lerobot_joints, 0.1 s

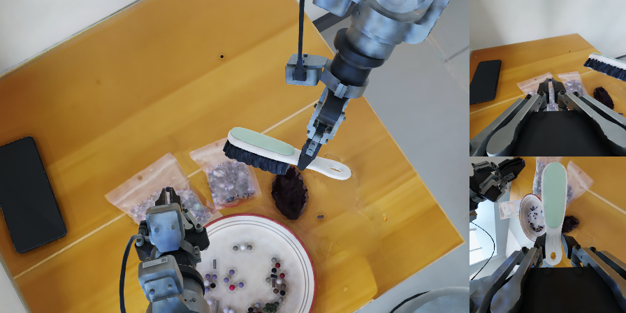R joints 50 47 -135 98 131 -23 -28, 368 -148 114, -11 63 -77, 23 -74 -63, 31. L joints -4 -44 82 -107 -81 -1 -25, 485 8 97, 58 -53 -62, -62 -78 8, 7. Camera 256 143 1139, 18 -22 -96, -77 -63 0
{"right_j1.pos": 50.1, "right_j2.pos": 47.4, "right_j3.pos": -134.8, "right_j4.pos": 97.6, "right_j5.pos": 131.1, "right_j6.pos": -23.4, "right_j7.pos": -28.4, "right_grip.pos": 30, "left_j1.pos": -4.1, "left_j2.pos": -44.1, "left_j3.pos": 82.0, "left_j4.pos": -106.8, "left_j5.pos": -80.6, "left_j6.pos": -1.3, "left_j7.pos": -25.4, "left_grip.pos": 6}

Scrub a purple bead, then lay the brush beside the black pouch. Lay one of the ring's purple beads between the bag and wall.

{"right_j1.pos": 55.8, "right_j2.pos": 46.5, "right_j3.pos": -137.9, "right_j4.pos": 107.6, "right_j5.pos": 137.3, "right_j6.pos": -19.3, "right_j7.pos": -13.7, "right_grip.pos": 0, "left_j1.pos": -4.0, "left_j2.pos": -44.7, "left_j3.pos": 77.9, "left_j4.pos": -106.1, "left_j5.pos": -88.6, "left_j6.pos": 3.0, "left_j7.pos": -31.1, "left_grip.pos": 1}
